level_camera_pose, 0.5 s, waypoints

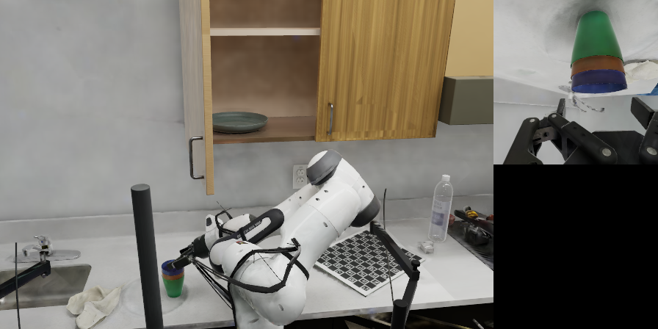R -243 773 1303, -80 53 28, -32 1 -95, 88. Camera 907, 0 32 95, 100 0 0
R439693576420553528468501405088

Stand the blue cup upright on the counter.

R441694575420553528467500405088
